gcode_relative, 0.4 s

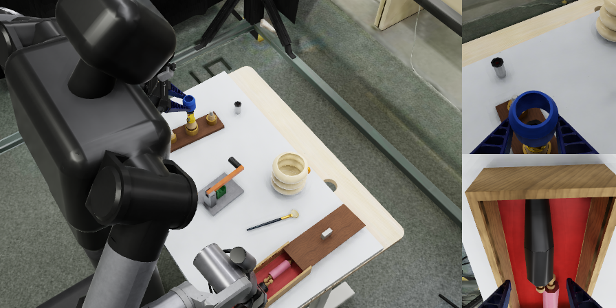R 180 -285 64, 28 2 -96, -7 100 0, 48. L 331 271 149, 74 -43 -51, -50 -86 0, 38. Camera -134 -641 1369, 32 47 -83, 83 -56 0

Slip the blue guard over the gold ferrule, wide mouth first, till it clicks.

T1 G91 G1 X0.0 Y0.0 Z0.0 A0.0 B0.0 C0.0 S47.4
T2 G91 G1 X0.4 Y-0.9 Z-5.1 A0.1 B0.1 C-0.1 S0.0
